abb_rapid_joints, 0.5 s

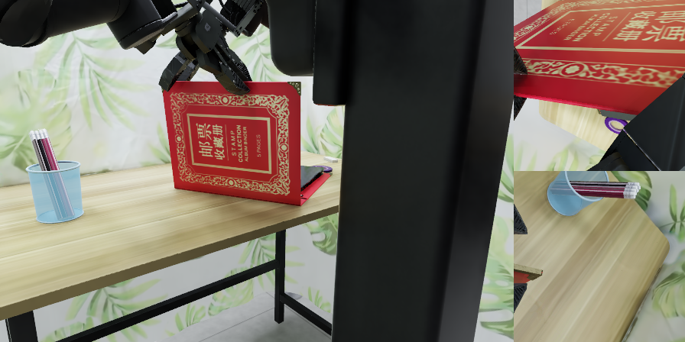R joints -55 -26 67 -129 -120 41 -76, 315 120 249, 38 52 -77, 68 -72 -15, 41. L joints 26 54 -4 -157 158 14 68, 159 33 252, 0 -73 -68, 44 -62 66, 18. Camera -480 479 269, 78 -58 -24, -60 -80 0
T_ROB_R: MoveAbsJ [-54.7,-26.2,67.4,-129.2,-120.2,41.0,-75.8], vmax, fine, tool0;
T_ROB_R: g_MoveTo 41.3;
T_ROB_L: MoveAbsJ [25.6,54.2,-3.7,-157.4,158.2,14.1,67.9], vmax, fine, tool0;
T_ROB_L: g_MoveTo 17.9;

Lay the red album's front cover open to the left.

T_ROB_R: MoveAbsJ [-62.5,-28.3,66.2,-130.5,-130.4,37.8,-77.0], vmax, fine, tool0;
T_ROB_R: g_MoveTo 42.3;
T_ROB_L: MoveAbsJ [51.4,49.7,22.9,-157.4,159.1,30.8,67.0], vmax, fine, tool0;
T_ROB_L: g_MoveTo 29.4;
